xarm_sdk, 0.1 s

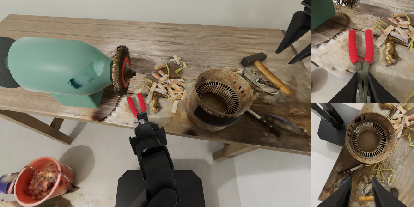R 453 -251 259, -10 28 -96, 94 34 0, 33. L 393 69 15, 83 26 -49, 31 -95 2, 18. Base. Camera 217 26 458, 50 1 -87, 0 -100 -1
right.set_servo_cartesian([453.0, -250.9, 258.5, -179.8, -17.1, 109.7])
right.set_gripper_position(280)
left.set_servo_cartesian([393.3, 69.1, 14.8, 177.4, -60.5, 20.1])
left.set_gripper_position(153)
base.move(0.0, 0.0, 0.0)

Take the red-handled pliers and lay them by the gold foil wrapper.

right.set_servo_cartesian([452.8, -250.6, 258.7, -179.8, -17.1, 109.7])
right.set_gripper_position(287)
left.set_servo_cartesian([392.2, 69.5, 12.6, 177.9, -60.7, 19.1])
left.set_gripper_position(0)
